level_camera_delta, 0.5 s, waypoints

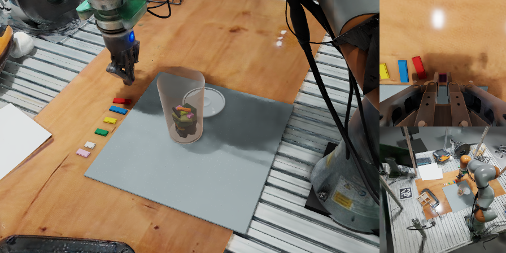R -202 694 805, 1 100 0, 39 -1 92, 14. Camera 739, -4 74 67, 100 6 0

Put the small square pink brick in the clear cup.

R588350405500500501486
